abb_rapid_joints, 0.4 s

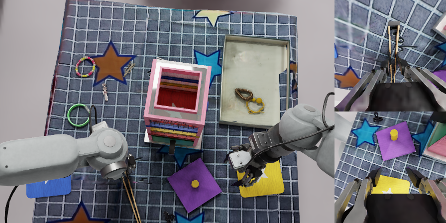R joints -2 25 -65 105 16 -12 -58, 270 -168 53, -23 38 -89, 94 32 -11, 69. L joints 5 -42 69 -115 -150 -8 -70, 258 134 15, -10 -4 -99, 42 -91 -1, 23. Camera 137 3 1155, 27 1 -96, 4 -100 0
T_ROB_R: MoveAbsJ [-1.6,25.2,-65.2,105.1,16.2,-12.2,-58.5], vmax, fine, tool0;
T_ROB_R: g_MoveTo 69.3;
T_ROB_L: MoveAbsJ [4.9,-41.8,68.7,-115.4,-150.3,-7.9,-69.7], vmax, fine, tool0;
T_ROB_L: g_MoveTo 23.0;

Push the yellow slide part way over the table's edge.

T_ROB_R: MoveAbsJ [-1.1,23.3,-66.4,114.3,10.7,-27.2,-53.7], vmax, fine, tool0;
T_ROB_R: g_MoveTo 70.2;
T_ROB_L: g_MoveTo 0.0;
